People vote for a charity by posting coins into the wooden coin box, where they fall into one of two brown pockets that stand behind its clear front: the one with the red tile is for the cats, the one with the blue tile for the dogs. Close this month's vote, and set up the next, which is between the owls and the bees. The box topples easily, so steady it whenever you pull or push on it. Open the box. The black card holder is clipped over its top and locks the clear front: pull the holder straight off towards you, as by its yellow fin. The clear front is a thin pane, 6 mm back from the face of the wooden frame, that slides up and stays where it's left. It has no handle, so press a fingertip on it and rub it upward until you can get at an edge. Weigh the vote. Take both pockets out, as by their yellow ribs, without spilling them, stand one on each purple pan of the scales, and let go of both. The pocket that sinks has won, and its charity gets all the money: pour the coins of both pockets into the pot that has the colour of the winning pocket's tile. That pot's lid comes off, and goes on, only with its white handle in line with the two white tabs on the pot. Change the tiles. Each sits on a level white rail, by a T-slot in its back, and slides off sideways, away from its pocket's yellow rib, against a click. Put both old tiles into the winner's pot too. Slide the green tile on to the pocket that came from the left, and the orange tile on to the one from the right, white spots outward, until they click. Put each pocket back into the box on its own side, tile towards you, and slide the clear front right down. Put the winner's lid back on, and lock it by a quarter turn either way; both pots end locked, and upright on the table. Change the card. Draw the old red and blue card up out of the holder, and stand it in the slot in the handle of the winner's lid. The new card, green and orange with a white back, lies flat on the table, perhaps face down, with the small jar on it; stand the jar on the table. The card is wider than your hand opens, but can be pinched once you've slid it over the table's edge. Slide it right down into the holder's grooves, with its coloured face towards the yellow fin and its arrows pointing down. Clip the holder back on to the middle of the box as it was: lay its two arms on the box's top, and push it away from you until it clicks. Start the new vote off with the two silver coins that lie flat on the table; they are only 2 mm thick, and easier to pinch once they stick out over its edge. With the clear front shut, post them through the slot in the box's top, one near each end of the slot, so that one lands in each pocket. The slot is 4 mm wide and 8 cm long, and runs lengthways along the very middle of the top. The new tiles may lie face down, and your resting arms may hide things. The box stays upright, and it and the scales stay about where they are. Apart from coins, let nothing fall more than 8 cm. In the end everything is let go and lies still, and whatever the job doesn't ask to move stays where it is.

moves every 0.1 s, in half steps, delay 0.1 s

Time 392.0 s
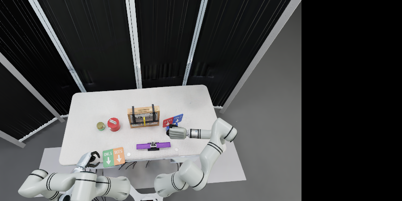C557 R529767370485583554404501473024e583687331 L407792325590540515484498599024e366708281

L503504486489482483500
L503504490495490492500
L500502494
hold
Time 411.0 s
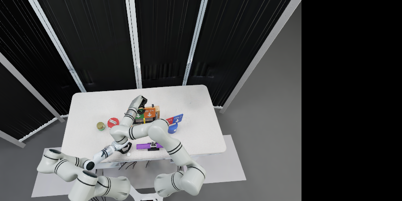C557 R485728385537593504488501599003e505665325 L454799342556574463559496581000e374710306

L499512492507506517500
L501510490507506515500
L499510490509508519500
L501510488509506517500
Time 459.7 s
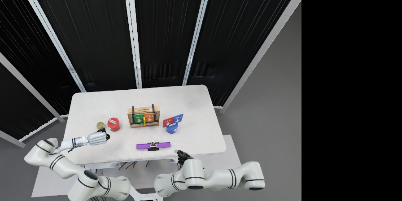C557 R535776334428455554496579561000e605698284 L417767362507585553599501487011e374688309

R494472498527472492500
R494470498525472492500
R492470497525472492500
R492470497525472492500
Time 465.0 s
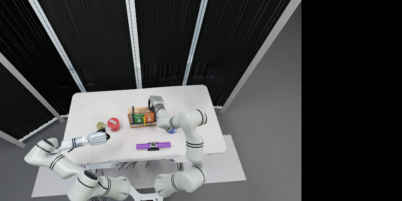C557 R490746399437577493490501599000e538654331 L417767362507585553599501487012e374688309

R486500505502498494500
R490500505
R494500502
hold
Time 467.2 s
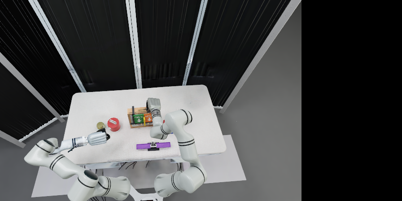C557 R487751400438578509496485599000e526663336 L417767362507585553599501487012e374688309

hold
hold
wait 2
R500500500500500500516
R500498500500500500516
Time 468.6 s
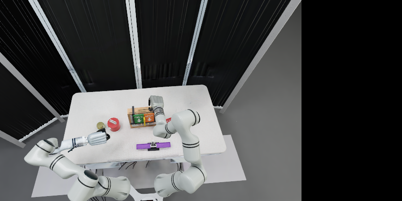C557 R493741397438578509496485599011e533654331 L417767362507585553599501487012e374688309

R521494492
R517494493
R515494493
R515496493
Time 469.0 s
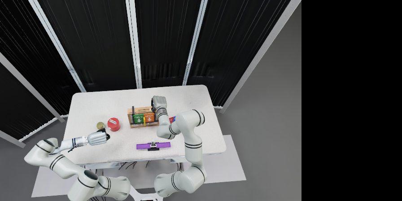C557 R496739396438578509496485599011e537652330 L417767362507585553599501487012e374688309

R515496493
R515496493
R510496497
R504498498
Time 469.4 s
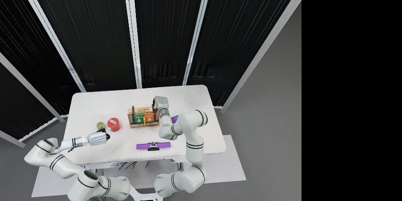C557 R499739395438578509496485599011e539652329 L417767362507585553599501487012e374688309

hold
hold
hold
hold
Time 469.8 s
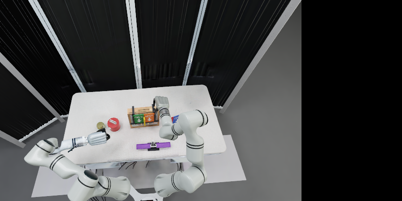C557 R499739395438578509496485599011e539651329 L417767362507585553599501487012e374688309

hold
hold
hold
hold
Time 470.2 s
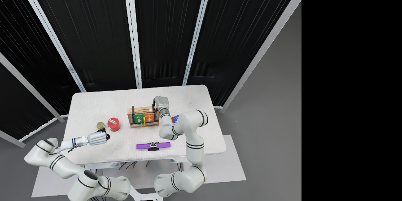C557 R499739395438578509496485599011e539651329 L417767362507585553599501487012e374688309

hold
hold
hold
hold
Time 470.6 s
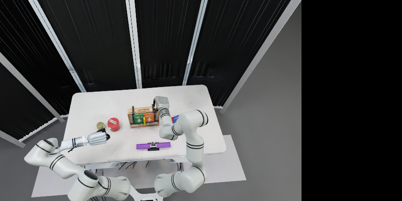C557 R499739395438578509496485599011e539651329 L417767362507585553599501487012e374688309

done
